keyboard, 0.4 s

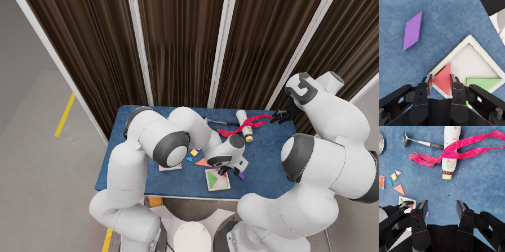R 462 842 601, -35 94 2, 92 33 22, 50. L 215 1077 432, -1 100 0, -62 0 -79, 31. Camera 1111, 2 83 56, 100 -2 0

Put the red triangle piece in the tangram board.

L> f4 x31
